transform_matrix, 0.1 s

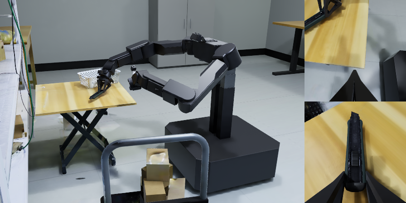R 622 -293 551, 45 51 -73, 75 -66 1, 34. L 473 -60 618, 8 -74 -67, -99 -10 -1, 0. Camera 987 1689 1200, -32 -88 -34, -94 34 0
right matrix: 0.475 0.754 0.454 0.622 0.557 -0.657 0.508 -0.293 0.681 0.012 -0.732 0.551; gripper: 0.034
left matrix: 0.061 -0.995 0.079 0.473 -0.665 -0.100 -0.740 -0.060 0.744 -0.007 -0.668 0.618; gripper: 0.000

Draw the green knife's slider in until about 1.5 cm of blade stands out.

right matrix: 0.524 0.680 0.514 0.645 0.477 -0.734 0.485 -0.272 0.706 -0.009 -0.708 0.558; gripper: 0.000
left matrix: 0.060 -0.995 0.079 0.471 -0.646 -0.099 -0.757 -0.062 0.761 -0.005 -0.649 0.625
